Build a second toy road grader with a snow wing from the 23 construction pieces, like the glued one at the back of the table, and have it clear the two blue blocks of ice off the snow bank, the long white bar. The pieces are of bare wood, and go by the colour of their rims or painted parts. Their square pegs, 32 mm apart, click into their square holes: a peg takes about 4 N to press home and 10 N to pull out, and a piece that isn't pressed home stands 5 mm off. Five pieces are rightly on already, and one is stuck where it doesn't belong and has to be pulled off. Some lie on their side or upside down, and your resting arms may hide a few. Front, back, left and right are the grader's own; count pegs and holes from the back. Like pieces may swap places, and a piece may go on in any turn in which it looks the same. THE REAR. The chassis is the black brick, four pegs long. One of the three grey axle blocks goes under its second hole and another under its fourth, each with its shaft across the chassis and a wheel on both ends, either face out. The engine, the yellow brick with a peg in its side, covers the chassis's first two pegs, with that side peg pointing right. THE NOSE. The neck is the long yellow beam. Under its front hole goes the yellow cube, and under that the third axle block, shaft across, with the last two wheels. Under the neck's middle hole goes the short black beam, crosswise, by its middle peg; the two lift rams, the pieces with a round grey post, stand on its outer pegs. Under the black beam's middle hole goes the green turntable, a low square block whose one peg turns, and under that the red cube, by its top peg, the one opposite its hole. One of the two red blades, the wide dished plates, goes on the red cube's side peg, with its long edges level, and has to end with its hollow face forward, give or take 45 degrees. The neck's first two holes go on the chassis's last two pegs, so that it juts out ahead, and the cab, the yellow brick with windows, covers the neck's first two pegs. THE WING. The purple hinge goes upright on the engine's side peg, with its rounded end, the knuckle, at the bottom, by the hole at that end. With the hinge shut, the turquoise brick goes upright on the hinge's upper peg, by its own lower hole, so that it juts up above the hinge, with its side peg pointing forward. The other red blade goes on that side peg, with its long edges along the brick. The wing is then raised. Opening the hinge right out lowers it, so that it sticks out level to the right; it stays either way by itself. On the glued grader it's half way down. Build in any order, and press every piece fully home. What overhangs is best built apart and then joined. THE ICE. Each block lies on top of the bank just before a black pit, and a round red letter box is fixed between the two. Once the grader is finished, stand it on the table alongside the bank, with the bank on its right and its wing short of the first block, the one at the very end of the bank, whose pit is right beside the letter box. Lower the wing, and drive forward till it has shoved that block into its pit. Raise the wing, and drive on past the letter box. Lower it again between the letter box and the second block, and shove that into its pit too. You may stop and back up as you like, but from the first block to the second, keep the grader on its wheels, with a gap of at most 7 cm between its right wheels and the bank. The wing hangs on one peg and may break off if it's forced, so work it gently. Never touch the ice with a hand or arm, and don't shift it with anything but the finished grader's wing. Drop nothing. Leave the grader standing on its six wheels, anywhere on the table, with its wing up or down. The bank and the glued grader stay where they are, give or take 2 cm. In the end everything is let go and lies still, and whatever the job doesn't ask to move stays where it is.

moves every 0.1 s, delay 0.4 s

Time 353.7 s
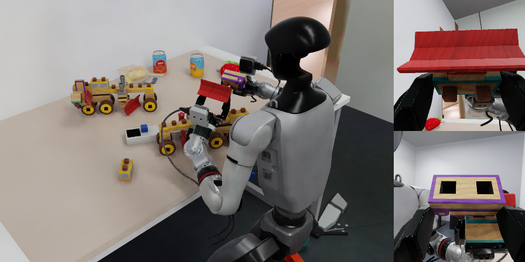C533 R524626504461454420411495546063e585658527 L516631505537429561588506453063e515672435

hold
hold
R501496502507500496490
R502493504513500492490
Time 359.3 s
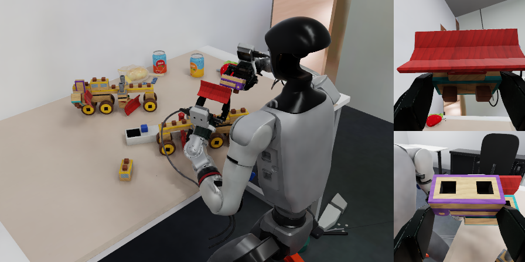C533 R524629505454505411411495545063e588640536 L516632505537431562589506454063e515672435

R500506498 L502497499
R500506498 L501497500
R500506498 L501497499
R501506498 L501497499
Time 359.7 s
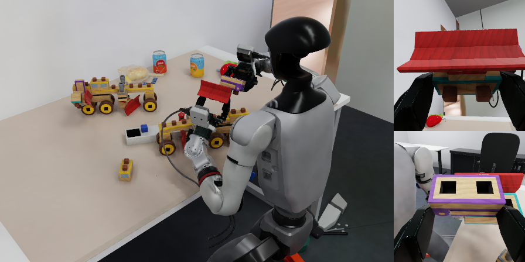C533 R524630504455506411411495545063e588640536 L516632505537431562589506454063e516672435

R501506498 L501497500
R501506498 L501497500
R500506498500499497490 L501498500
R500506497500499497490 L501498499
R500506498500499497490 L501498499
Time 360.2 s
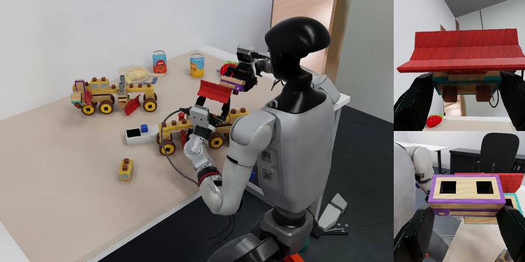C533 R524630504454506411411494545063e588640536 L516632505537430562589506454063e515672435

R500506498500499497490 L501498500
R501506498500499497490 L501498500
R500506498500499497490 L501498500
R500506498500499497490 L501498499
R500507498500499497490 L501498499
R500507498500499497490
R500506498500499497490
R500507498500499497490 L501498499
R500508497500499496490 L502498499
R500506498500500497490 L501499500
R500504499500500498490 L500500500500500500490
R501502499500500499490 L500502500
R501501499 L499502500499500500490
R501501500499500499490 L499503500
R500500500 L499503500498499499490
R500499500499500500490 L498504500
R500499501 L498504500
